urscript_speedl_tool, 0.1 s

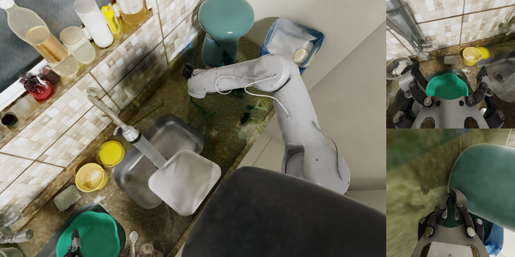R 96 835 615, 28 63 73, 22 -78 59, 0. L -412 652 -130, -59 26 76, 80 5 60, 121. Camera 869, 0 94 34, 100 0 0

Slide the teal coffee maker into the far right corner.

speedl(in_tool([-0.003, 0.012, 0.001, 0.00, 0.00, 0.00]), a=5) # right
rq_move(255) # right
speedl(in_tool([0.000, 0.000, 0.000, 0.00, 0.00, 0.00]), a=5) # left
rq_move(0) # left
